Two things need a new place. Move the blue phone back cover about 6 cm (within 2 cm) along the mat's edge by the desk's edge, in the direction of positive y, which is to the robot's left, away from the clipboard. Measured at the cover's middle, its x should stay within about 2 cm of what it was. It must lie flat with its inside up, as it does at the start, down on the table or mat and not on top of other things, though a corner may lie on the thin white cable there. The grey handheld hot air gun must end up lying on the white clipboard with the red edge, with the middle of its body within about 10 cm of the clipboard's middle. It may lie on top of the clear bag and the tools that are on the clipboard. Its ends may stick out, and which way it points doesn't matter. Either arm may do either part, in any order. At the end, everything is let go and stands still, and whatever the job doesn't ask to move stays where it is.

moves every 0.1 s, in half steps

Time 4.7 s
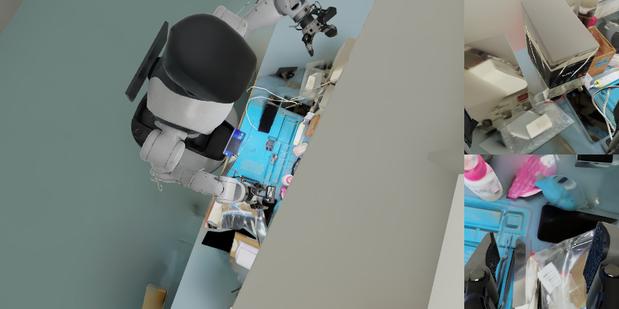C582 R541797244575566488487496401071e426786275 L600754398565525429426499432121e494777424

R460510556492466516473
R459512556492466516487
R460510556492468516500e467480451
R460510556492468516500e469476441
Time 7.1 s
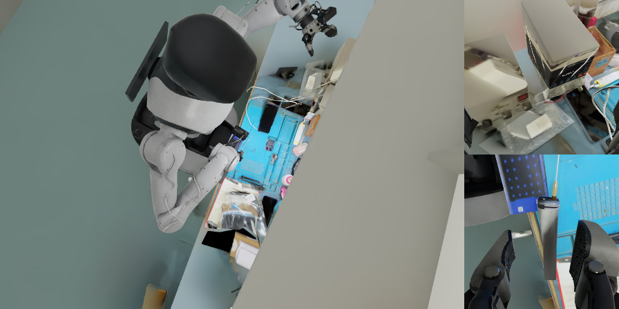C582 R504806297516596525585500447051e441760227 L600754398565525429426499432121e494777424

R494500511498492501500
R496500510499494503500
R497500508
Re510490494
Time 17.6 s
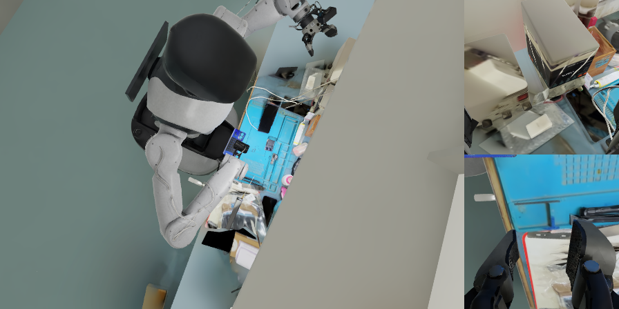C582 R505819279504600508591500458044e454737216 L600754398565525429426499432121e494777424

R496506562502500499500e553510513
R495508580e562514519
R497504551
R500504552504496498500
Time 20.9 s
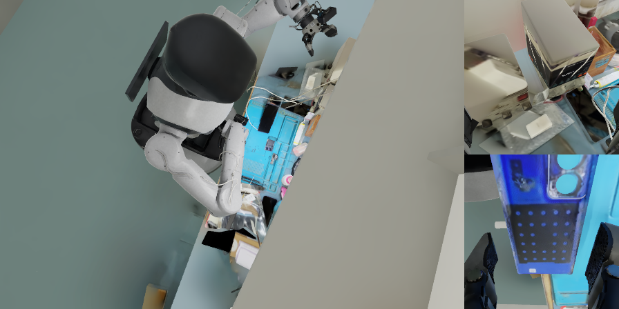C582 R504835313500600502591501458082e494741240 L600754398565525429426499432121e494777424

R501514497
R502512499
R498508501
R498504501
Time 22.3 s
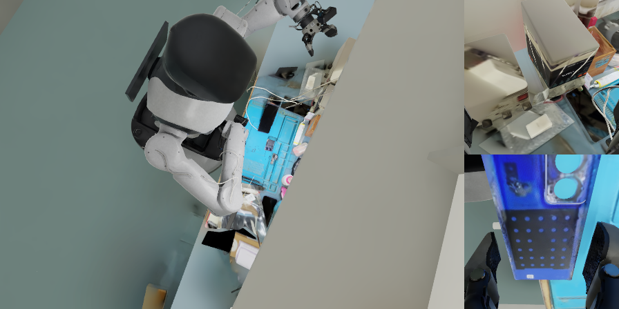C582 R504837312500600501591500458075e495741241 L600754398565525429426499432121e494777424

R500500500500500500488
R500500500500500500488
R498500501500500500488
R496500500500500500488
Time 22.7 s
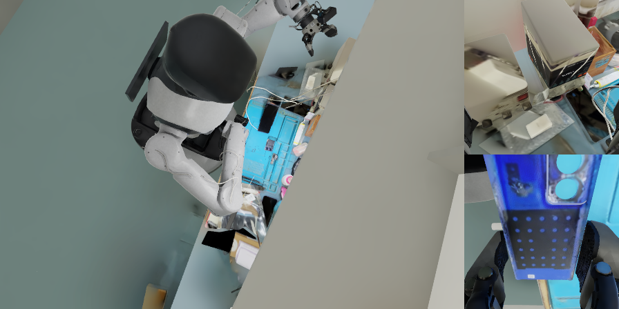C582 R505837312501600501591499458063e495741241 L600754398565525429426499432121e494777424

R496500500501500502488
R496500500501500502494
R497500499500500500494
R497500499500500500494
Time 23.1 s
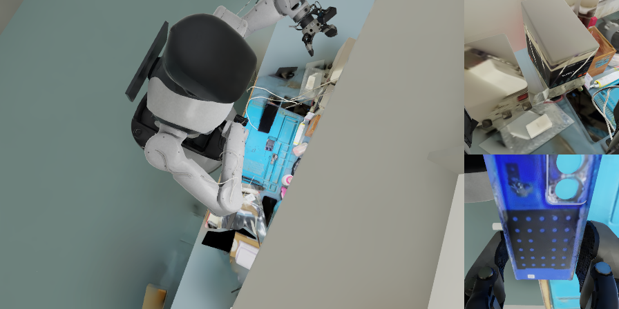C582 R504837312501600501591500459063e495741241 L600754398565525429426499432121e494777424

R499500498498500501504
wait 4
R502490506
R507478512
R521480535
R527490545
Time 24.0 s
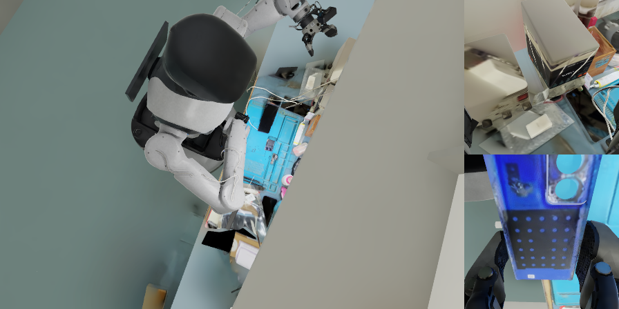C582 R506835316499600500591501458063e497741244 L600754398565525429426499432121e494777424

R524496542
R518498534e524494531
R516498528e522490527
R518498523
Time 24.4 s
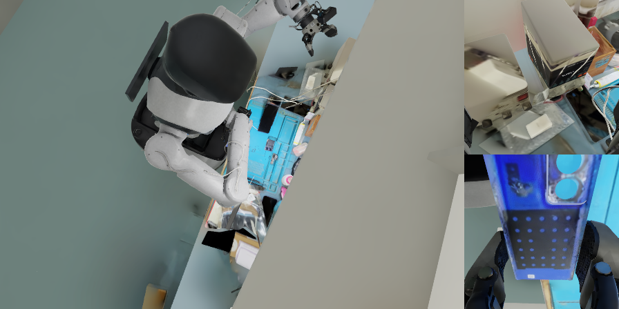C582 R508835322499600500591501459063e501741250 L600754398565525429426499432121e494777424

R516498517
R512498514
R509504511
R506508510
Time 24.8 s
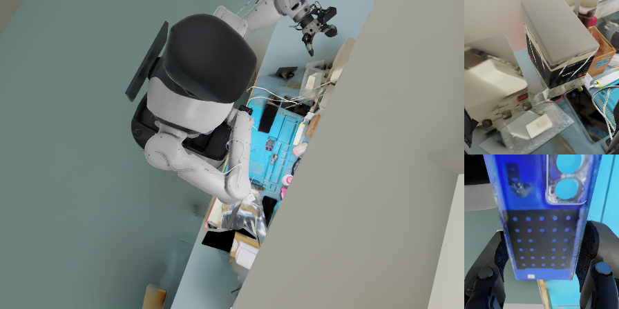C582 R510835324500600500591500458063e502742253 L600754398565525429426499432121e494777424

R506510510e510492513
R506508508e509490511
R510502502
R507498501
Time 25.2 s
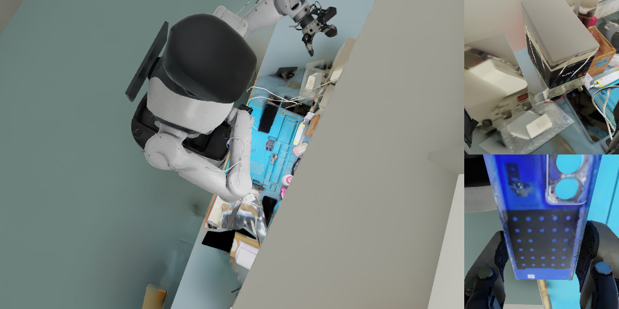C582 R510837326499600501591501459063e503741254 L600754398565525429426499432121e494777424

R506498500
R506498500
R506498500
R504498500
hold
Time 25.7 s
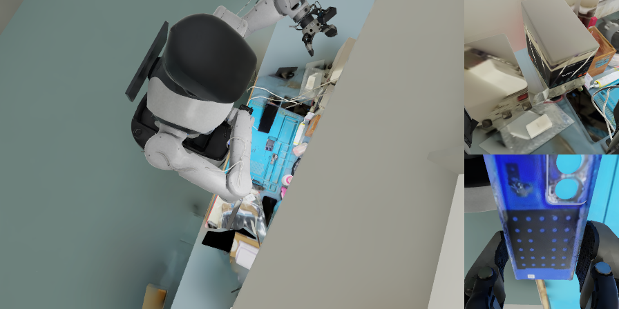C582 R510837325500600500591500459063e503741254 L600754398565525429426499432121e494777424

hold
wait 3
R500500500502500499520
R500500500502500499520
R499500498500500500515
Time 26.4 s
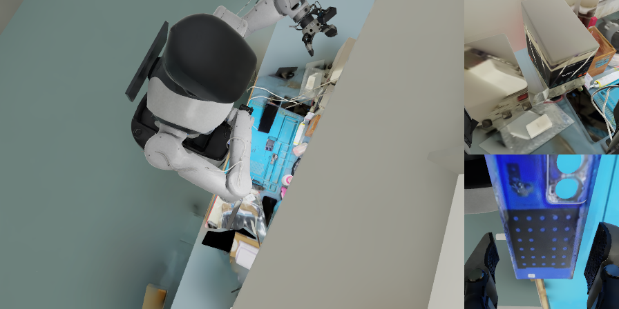C582 R511837326501600501591500459081e503741254 L600754398565525429426499432121e494777424

hold
hold
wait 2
R500482500
R500464500
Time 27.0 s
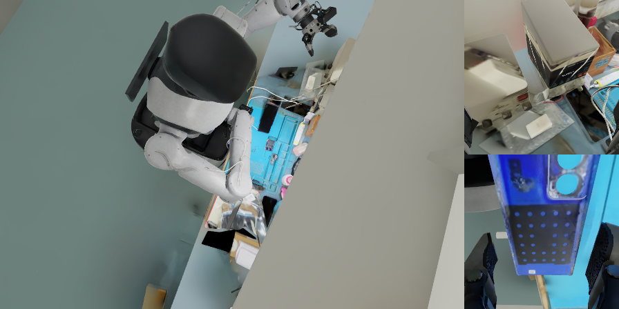C582 R510834325500600501591500459082e504740254 L600754398565525429426499432121e494777424

R503442501
R503428501
R504416500
R504412500e511436489
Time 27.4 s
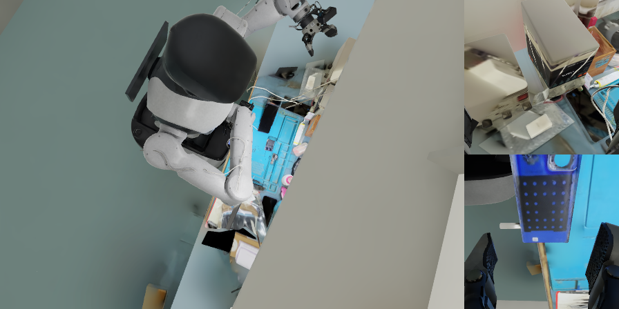C582 R510820325499600501591501459082e504733251 L600754398565525429426499432121e494777424

R504446500e509454496
R509482501
hold
hold
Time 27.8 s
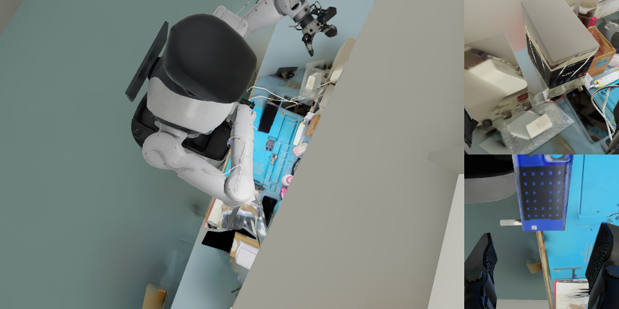C582 R511815325500600501591500459082e505728251 L600754398565525429426499432121e494777424

hold
hold
hold
hold
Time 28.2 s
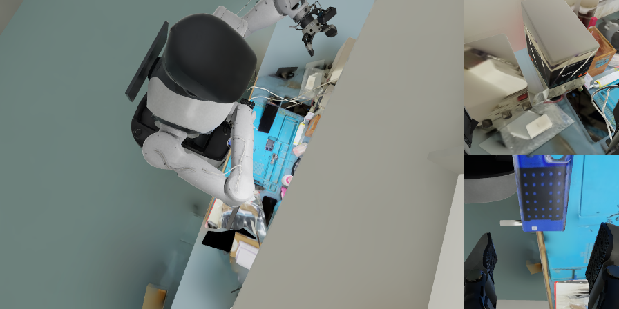C582 R511815325501600501591500459082e505728251 L600754398565525429426499432121e494777424

hold
hold
hold
hold
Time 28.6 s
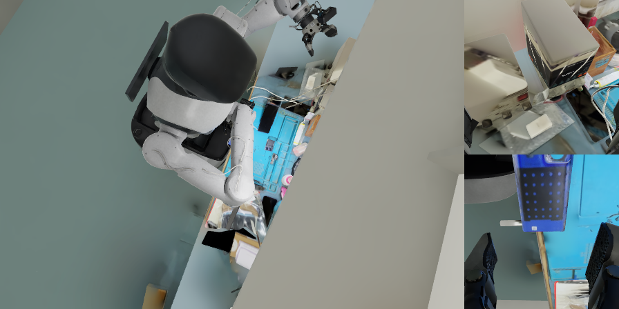C582 R511815325501600501591500459082e505728251 L600754398565525429426499432121e494777424

hold
hold
hold
hold
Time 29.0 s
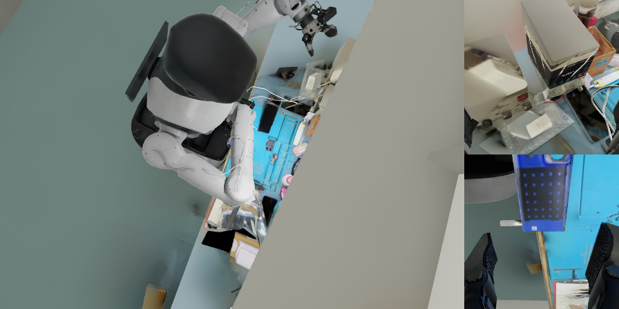C582 R511815325501600501591500459082e505728251 L600754398565525429426499432121e494777424

done
